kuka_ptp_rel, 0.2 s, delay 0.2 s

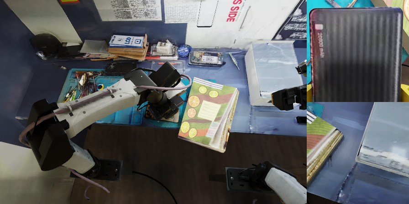R joints -25 66 67 -65 -22 -36, 258 -362 227, 53 17 -83, 29 -96 -1, 93. L joints -47 99 75 -50 2 3, 253 29 114, 17 -24 -96, -77 -63 2, 63. Camera -4 3 739, 39 11 -91, 7 -99 -9

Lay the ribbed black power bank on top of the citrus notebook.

R: GRIP(94.0)
L: PTP_REL {A1 -1.80, A2 3.38, A3 4.72, A4 -1.71, A5 -1.30, A6 -3.08}
L: GRIP(52.1)
